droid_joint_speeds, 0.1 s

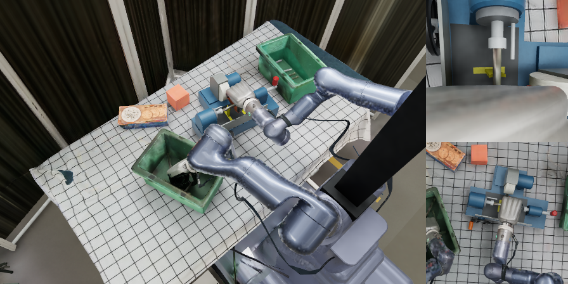R joints 92 -108 24 -67 15 88 -70, 515 -67 111, 26 13 -96, 96 -17 24, 8, tips -10 98 110, -28 109 139, -27 72 89, -41 85 76, -54 84 63. L joints -86 -84 3 -81 -56 47 74, 389 247 16, -45 -13 -89, 85 25 -46, 9, tips -1 102 105, 17 116 133, 22 85 85, 38 88 75, 62 88 84. Camera -26 490 1081, 41 -34 -85, -63 -77 0

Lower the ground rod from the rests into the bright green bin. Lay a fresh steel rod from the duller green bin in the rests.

[-0.12, 0.12, -0.05, -0.25, -0.03, 0.10, 0.05, 1.00, 0.000, 0.000, 0.000, 0.000, 0.000, 0.000, 0.000, 0.000, 0.000, 0.000, 0.000, 0.000, 0.000, 0.000, 0.000, -0.06, 0.16, -0.01, -0.15, -0.08, 0.01, 0.03, 1.00, 0.000, 0.000, 0.000, 0.000, 0.000, 0.000, 0.000, 0.000, 0.000, 0.000, 0.000, 0.000, 0.000, 0.000, 0.000]
